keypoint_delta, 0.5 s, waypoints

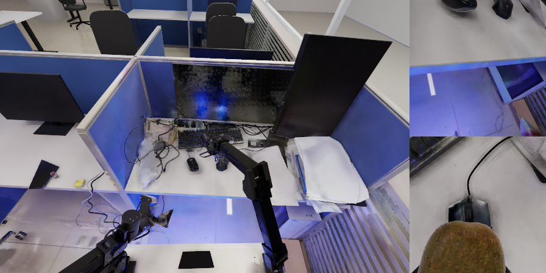R 120 789 616, 35 80 48, 82 -2 -57, 44. L -163 808 317, 55 45 70, 83 -40 -39, 88. Camera 893, 2 72 69, 100 -3 0

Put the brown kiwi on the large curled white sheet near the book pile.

R687486492557495478519497458 L500500500
